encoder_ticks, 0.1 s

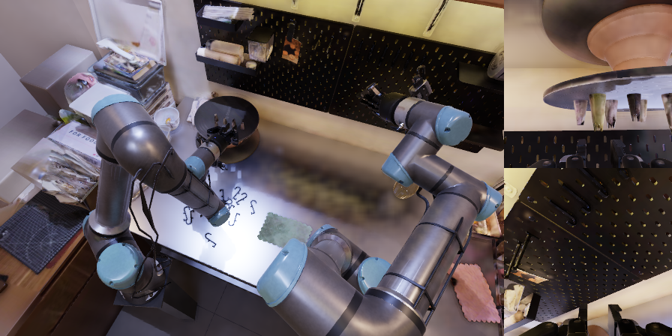R joints 49 -125 126 -132 -40 -164, 479 -328 454, 81 32 -49, -19 -64 -74, 23. L joints 41 -61 135 -234 -62 -9, 572 104 190, 90 -31 -29, 33 94 0, 27. Camera -192 -24 1038, 56 3 -83, 6 -100 0
2609,631,3484,544,1599,181,23,2518,1359,3578,-619,1343,1942,27

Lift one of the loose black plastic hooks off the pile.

2610,631,3485,540,1596,119,23,2516,1348,3584,-615,1345,1940,26
